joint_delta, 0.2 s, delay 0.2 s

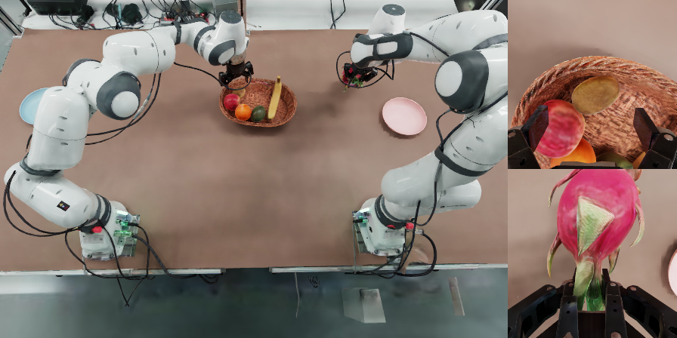R joints -6 11 11 -127 -3 139 22, 549 -474 139, -1 0 -100, -23 -97 0, 27. L joints -32 50 -14 -72 13 122 -74, 570 27 99, 2 0 -100, 45 -90 1, 85. Camera -233 -20 1101, 37 -2 -93, -2 -100 1

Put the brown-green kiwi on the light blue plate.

R502526497495491531505473 L496561496547508506540499
